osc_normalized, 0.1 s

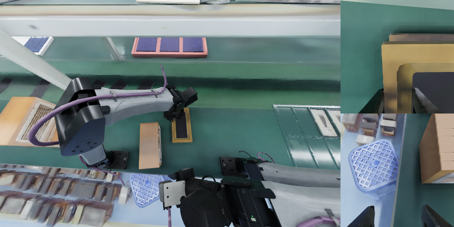R -62 6 136, -9 65 -75, 99 13 0, 40. L 244 11 38, 12 1 -99, 8 -100 0, 22. Camera 57 9 568, 35 4 -94, 5 -100 -2

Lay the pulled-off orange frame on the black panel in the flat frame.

[0.000, 0.000, 0.000, 0.000, 0.000, 0.000, 0.12, 0.000, 0.003, -0.003, 0.000, 0.000, 0.000, 1.00]
